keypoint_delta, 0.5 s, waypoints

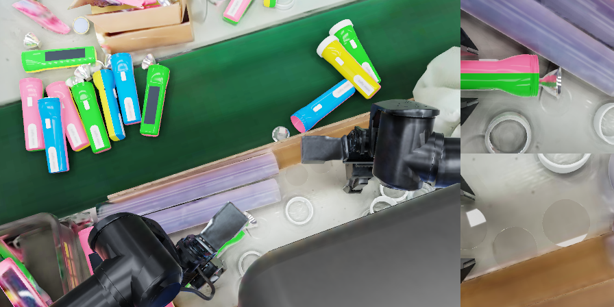R 255 907 242, 0 100 0, 3 0 100, 63. L -43 886 66, 19 97 18, 71 0 -71, 48. Camera 916, 0 95 30, 100 0 0

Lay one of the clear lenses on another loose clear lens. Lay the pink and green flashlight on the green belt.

R499503498503500512502500488 L500508500491500509508499492
